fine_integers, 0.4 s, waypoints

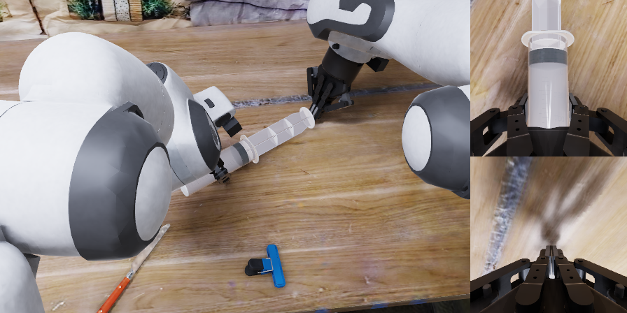R 707 -199 30, -17 34 -92, -90 -44 0, 1. L 596 23 24, 15 -30 -94, -90 -44 0, 44. Camera 6 60 879, 58 -7 -81, -12 -99 0
70689,-19890,3047,-24634,15289,4900,126,59592,2325,2378,24853,-15538,4321,4395

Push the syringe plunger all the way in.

68296,-15135,3071,-24620,15359,4816,0,59608,2357,2380,24848,-15541,4335,381
